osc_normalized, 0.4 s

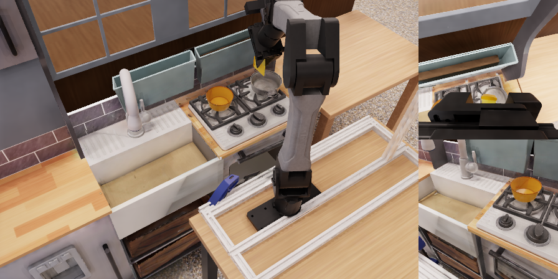R 374 -187 114, 53 -13 -84, -25 -97 -1, 22. Camera -318 420 812, 56 -34 -75, -52 -85 0

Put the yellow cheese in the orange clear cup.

[0.028, 0.481, -0.037, 0.001, 0.002, 0.006, 0.60]
